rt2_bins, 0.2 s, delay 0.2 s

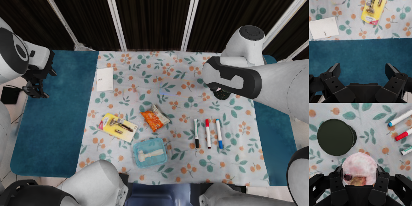R 494 -194 152, 1 0 -100, -91 42 0, 54. L 348 463 300, -4 0 -100, -100 -2 4, 85. Camera 98 36 890, 35 5 -94, 11 -99 -2

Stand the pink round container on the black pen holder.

0 133 116 125 128 128 128 215 128 128 128 128 128 128 0
